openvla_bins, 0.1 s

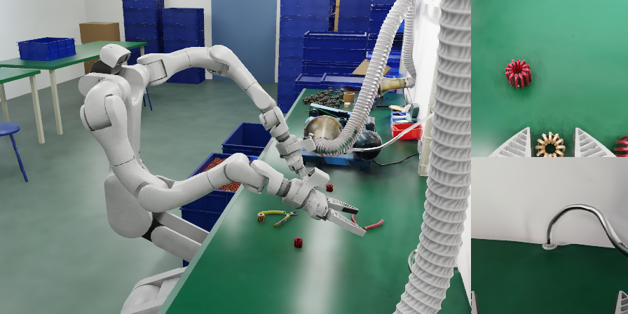R 370 195 1424, 91 42 9, -8 36 -93, 119. L 311 126 1919, 50 83 25, -10 34 -93, 36. Base. Camera 805, 0 -94 -34

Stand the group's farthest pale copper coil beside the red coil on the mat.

128 128 128 128 128 128 252 128 128 128 128 128 128 76 128 128 128
